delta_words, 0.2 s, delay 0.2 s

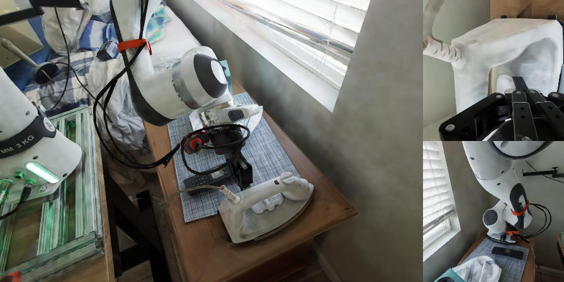R 19 488 259, 25 72 -65, -28 70 66, 0. Camera 557, -10 74 67, 99 14 0

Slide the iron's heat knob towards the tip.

R right 7 down 2 near 3 tipright 1
